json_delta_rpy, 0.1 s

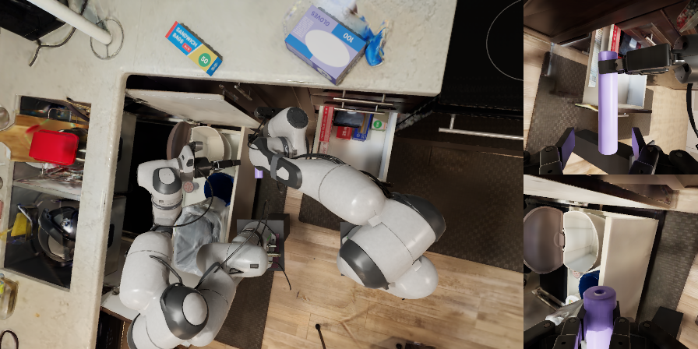R 422 186 709, -10 55 -83, -2 -83 -55, 27. L 340 263 774, 12 -75 -66, 1 -66 75, 64. Camera 302 -92 1775, -1 24 -97, -2 -97 -24

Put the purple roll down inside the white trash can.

{"right": {"position": {"x": 0.1, "y": 0.7, "z": 0.4}, "rotation": {"roll": -0.1, "pitch": 0.0, "yaw": 0.3}, "grip": 0.00}, "left": {"position": {"x": -0.4, "y": 0.1, "z": -0.3}}}
